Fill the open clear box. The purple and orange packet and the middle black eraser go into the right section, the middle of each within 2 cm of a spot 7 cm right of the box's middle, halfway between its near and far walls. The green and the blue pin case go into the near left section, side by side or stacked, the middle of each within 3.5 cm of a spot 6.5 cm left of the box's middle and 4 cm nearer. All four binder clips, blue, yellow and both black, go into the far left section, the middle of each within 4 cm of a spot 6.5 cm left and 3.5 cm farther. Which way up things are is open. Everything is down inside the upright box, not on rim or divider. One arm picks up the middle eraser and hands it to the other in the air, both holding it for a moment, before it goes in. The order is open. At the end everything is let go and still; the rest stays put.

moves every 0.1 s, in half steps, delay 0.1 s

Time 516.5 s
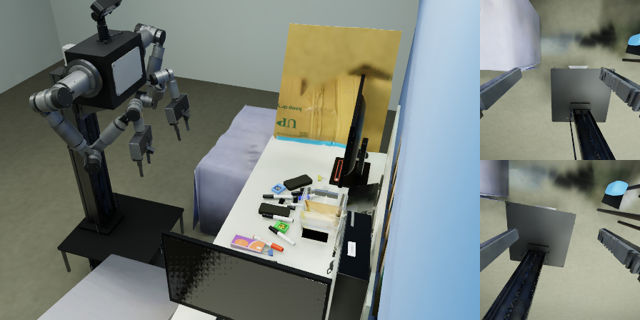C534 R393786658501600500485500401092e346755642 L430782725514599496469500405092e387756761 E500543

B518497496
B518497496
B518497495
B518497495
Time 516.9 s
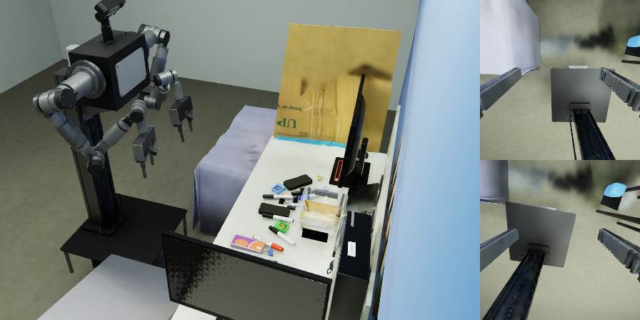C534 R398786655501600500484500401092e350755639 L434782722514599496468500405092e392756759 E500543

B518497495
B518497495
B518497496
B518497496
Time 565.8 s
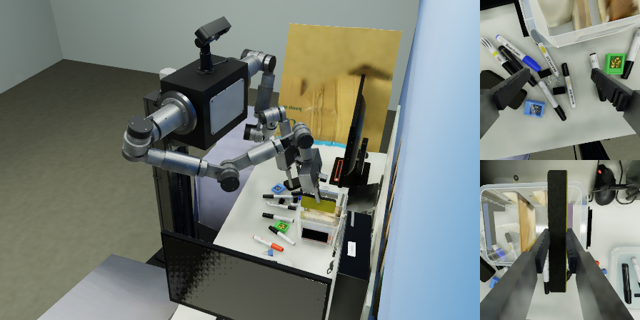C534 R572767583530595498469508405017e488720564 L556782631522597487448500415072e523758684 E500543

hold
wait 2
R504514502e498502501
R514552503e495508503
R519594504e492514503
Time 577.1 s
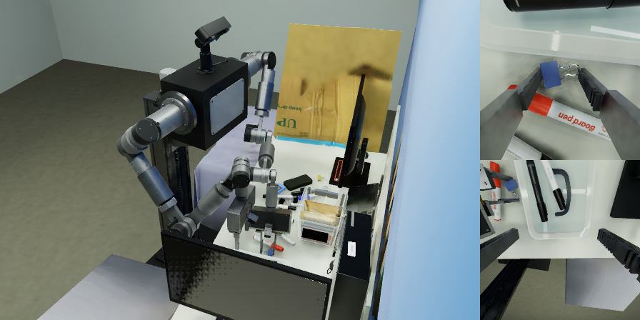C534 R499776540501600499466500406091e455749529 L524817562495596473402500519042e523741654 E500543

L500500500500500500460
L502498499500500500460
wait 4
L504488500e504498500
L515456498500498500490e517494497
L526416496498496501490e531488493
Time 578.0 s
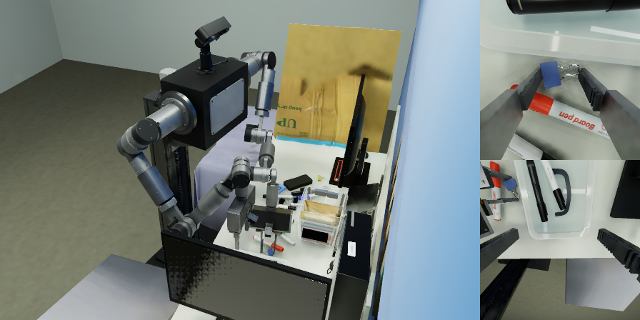C534 R499776540501600499466500406091e455749529 L525814562495596473402500519042e525740653 E500543

L531388500499496503490e539482490
L529372508e545476486
L523374521e548476489
L517388527499504498490e541478491
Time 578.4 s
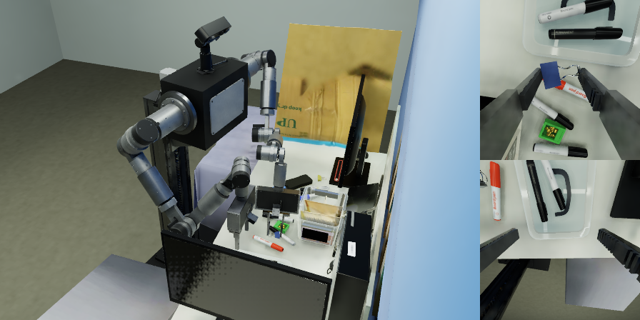C534 R499776540501600499466500406091e455749529 L530790564494596473401498517042e532737651 E500543

L512412528501506497490e534480493
L505446520e520486495
L503480508e506496499
L500496500
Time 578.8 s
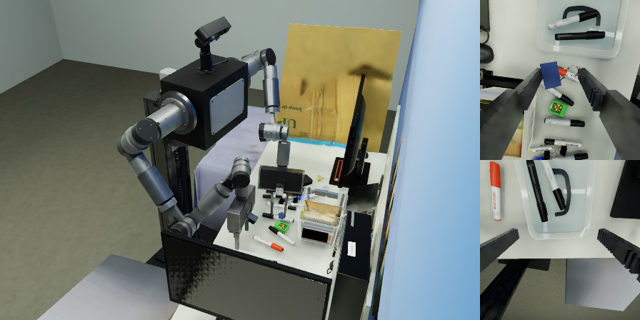C534 R499776540501600499466500406091e455749529 L533774568495596473402500519042e539733650 E500543

hold
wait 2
L512500504500494500490e504500502
L546506516506476501490e511502507
L588514535510454505490e519502512
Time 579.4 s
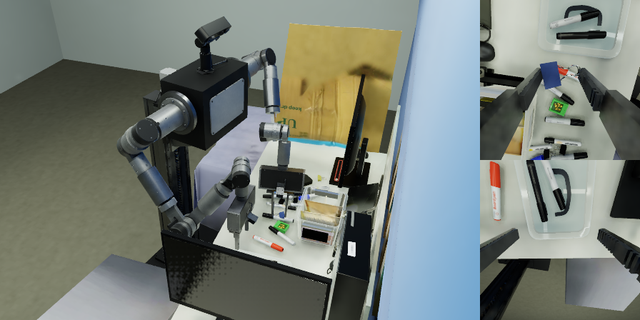C534 R499776540501600499466500406091e455749529 L535774569496596474401499515042e540733650 E500543

L620520553514436508490e526504519
L639520571517422508490e532504520
L648518590517412508490e535504526
L644514603517410508490e536502527
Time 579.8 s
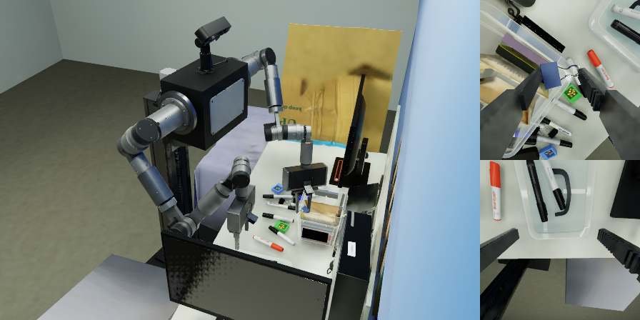C534 R499776540501600499466500406091e455749529 L561779582501599484408494462042e545734654 E500543

L630512610517412508490e535502526
L609508607514418508490e532500525
L585504595510428505490e525500522
L559502576509446504490e519500516
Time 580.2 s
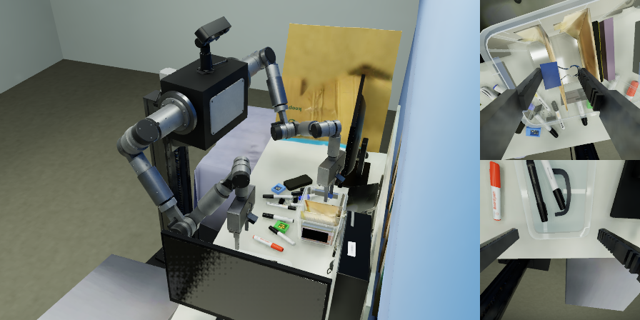C534 R499776540501600499466500406091e455749529 L587781606501600496450497413042e552735659 E500543

L533502545507470503490e512498509
L511500514501488502490e504498502
hold
hold
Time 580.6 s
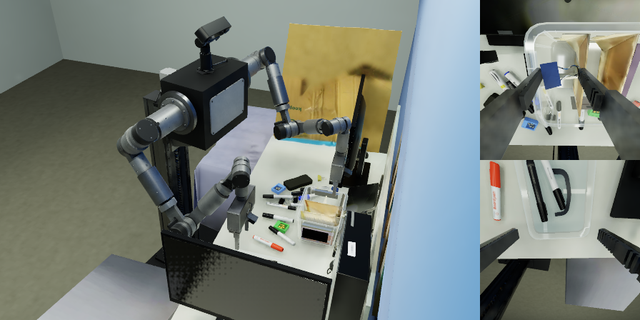C534 R499776540501600499466500406091e455749529 L593782614500600500469500405042e554735661 E500543

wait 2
L502514499e498504504
L503554493e493514511
L502594492e489524521
L496618498e484530527
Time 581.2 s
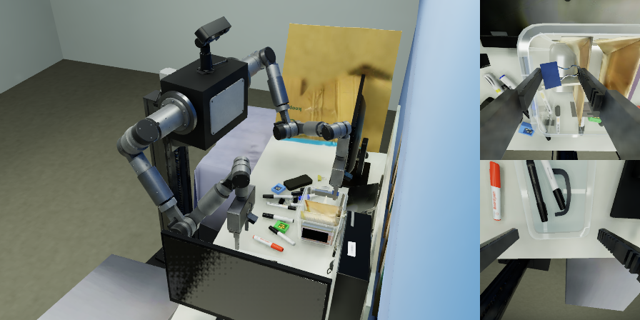C534 R499776540501600499466500406091e455749529 L594789613500600500469500405042e554736663 E500543

L493610504e484526524
L494574506e489518516
L497528502e494506506
L498504501
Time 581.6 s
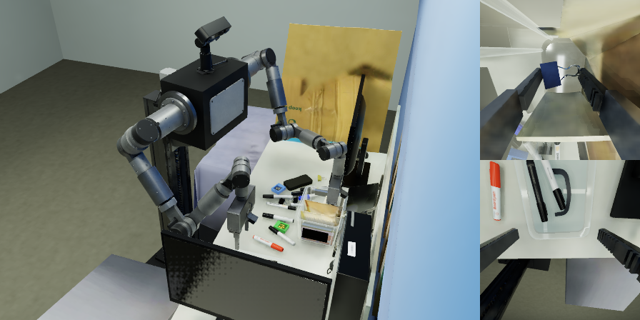C534 R499776540501600499466500406091e455749529 L593809614499600500469500405042e551741667 E500543

hold
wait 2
L500500500500500500514
hold
hold
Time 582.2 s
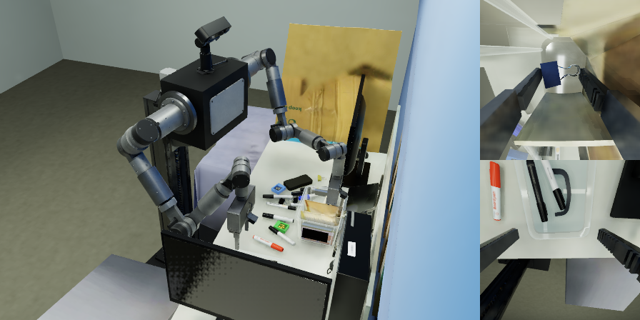C534 R499776540501600499466500406091e455749529 L593809613499600500469500405049e551742667 E500543

L500500500502500499491
L500500500502500499490
L499498498500500500495
hold
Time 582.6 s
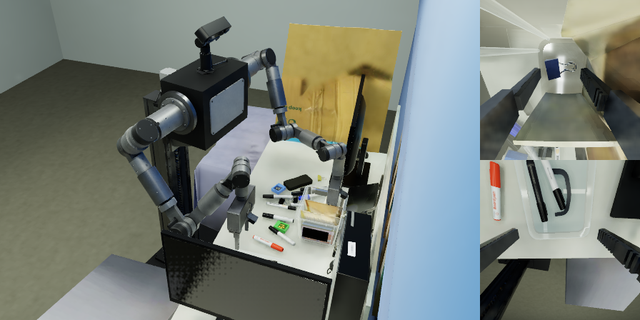C534 R499776540501600499466500406091e455749529 L593809613500600500469500405047e551742667 E500543

hold
hold
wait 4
L500488500500500500486
L501476502500500500486
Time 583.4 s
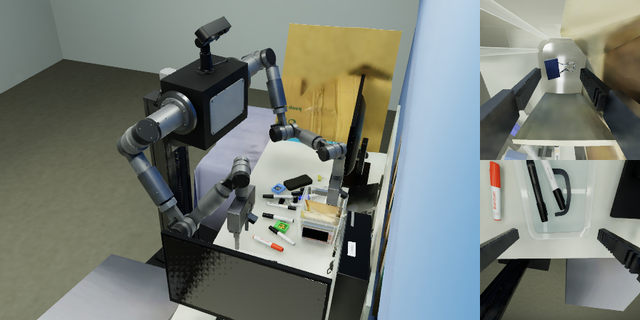C534 R499776540501600499466500406091e455749529 L593809613500600500469500405043e551741667 E500543

L500472500500500500493
L500472500
L501472502
L500472500
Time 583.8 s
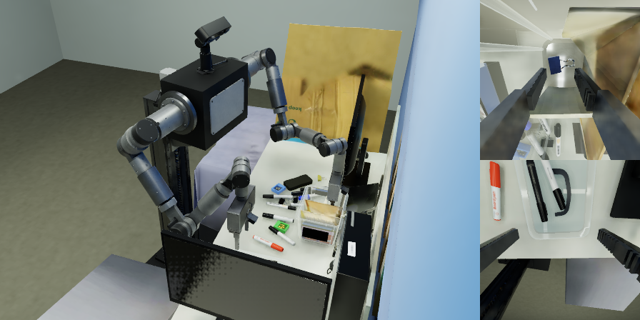C534 R499776540501600499466500406091e455749529 L593803614500600501469501405033e551740666 E500543

L500472500
L500478500
L500478500
L500474500
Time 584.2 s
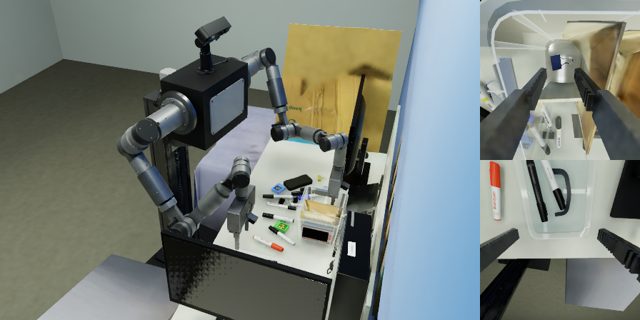C534 R499776540501600499466500406091e455749529 L593797614500600501469501405033e552739665 E500543

L501472502
L501472502
L500472500
L500472500
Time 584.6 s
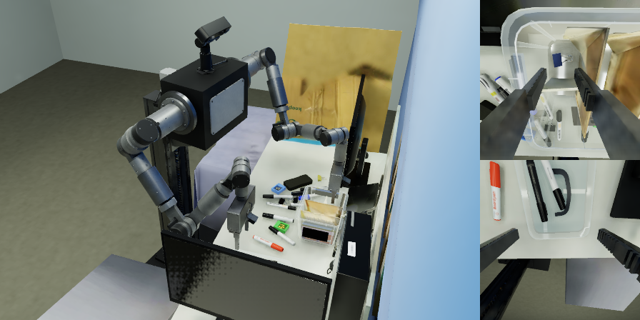C534 R499776540501600499466500406091e455749529 L593791614500600501469501405033e553738664 E500543

L500472500
L500476500
L500476500500500500529
L500474500500500500529
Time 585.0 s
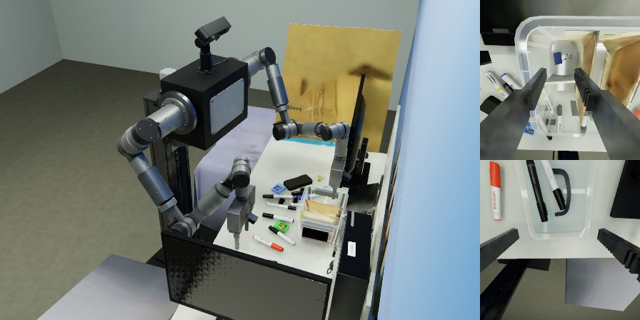C534 R499776540501600499466500406091e455749529 L593786614500600501469501405038e554736662 E500543

L502476499498500501519
L500488500500500500506
hold
hold
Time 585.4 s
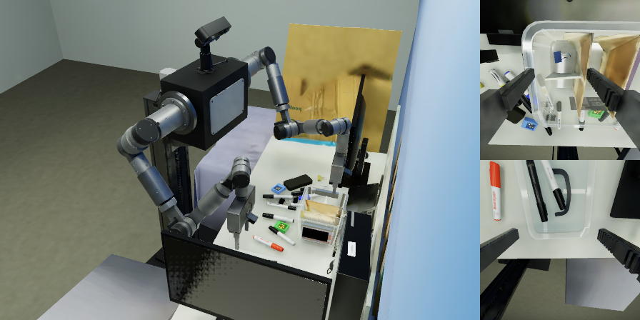C534 R499776540501600499466500406091e455749529 L593782614500600501469500405061e554735661 E500543

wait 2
Le500500500
L499500498500506500500e498500501
L495498496499512498500e498502501
L494498494499518498500e498502501
L494498494500522500500e499500498
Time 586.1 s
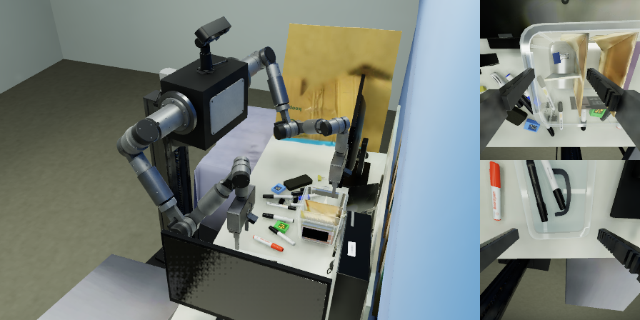C534 R499776540501600499466500406091e455749529 L593781613501600500463500407061e554735661 E500543

L490498495502526499500e497500499
L488498491501532497500e496502500
L486498490501538497500e496504500
L485498491501540497500e496502500
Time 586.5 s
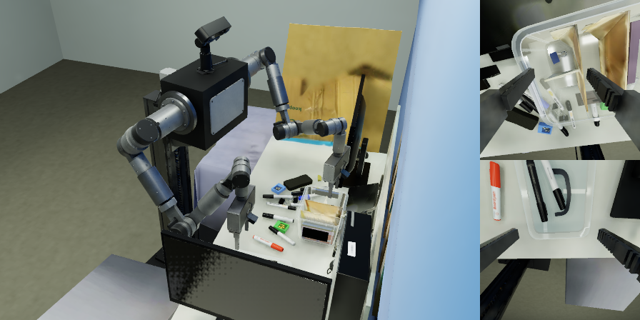C534 R499776540501600499466500406091e455749529 L591781612502600500443502418061e554735661 E500543

L482498490501544497500e494504499
L479498489502548499500e494502499
L478498488502550499500e494502499
L478498488502554496500e494502499
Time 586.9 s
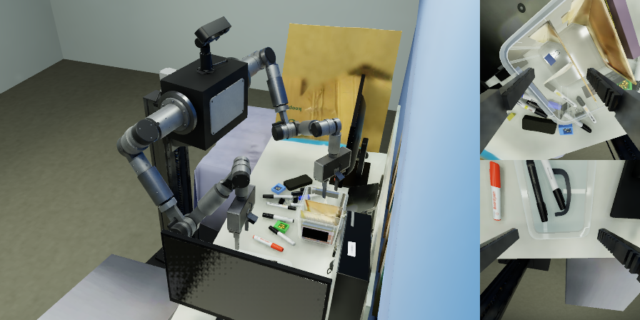C534 R499776540501600499466500406091e455749529 L587781609504600500418504442061e553736661 E500543

L476498489502556496500e494504499
L475498487503558498500e493502497
L473498486503558498500e493502497
L471496487502560496500e493504500
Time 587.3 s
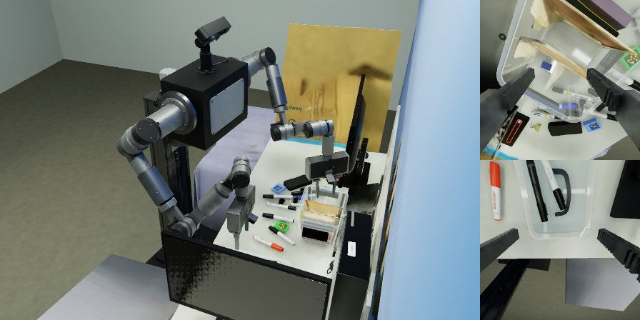C534 R499776540501600499466500406091e455749529 L582780606507600500402507483061e551737661 E500543

L471498487502562496500e493504500
L469498489505564497500e492502498
L469498489505564497500e493502497
L467498488503562498500e492504498
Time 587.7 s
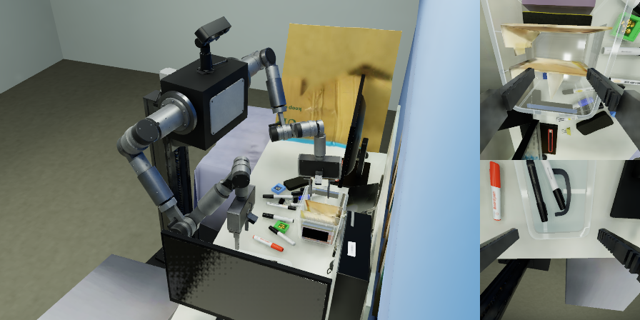C534 R499776540501600499466500406091e455749529 L576780603510600499406509531061e550738661 E500543

L468498490505562497500e492504498
L468500490505562497500e492502498
L466500491505562497500e493504500
L467498492505560497500e493504500
